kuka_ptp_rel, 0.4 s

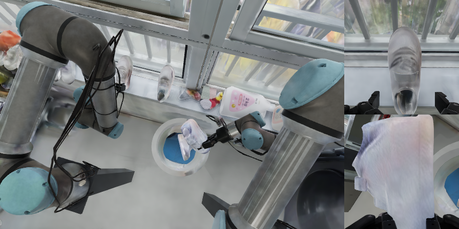R joints 82 -30 123 -139 -56 104, 303 -106 116, -49 63 -60, 57 -29 -77, 41. L joints 79 -19 131 -238 -84 171, 509 420 138, 59 0 -81, 0 -100 0, 87. Camera 155 3 1097, 26 7 -96, 27 -96 0

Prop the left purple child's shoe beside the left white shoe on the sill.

R: GRIP(1.3)
L: PTP_REL {A1 -2.42, A2 -0.23, A3 0.40, A4 0.14, A5 0.92, A6 2.31}
L: GRIP(87.2)
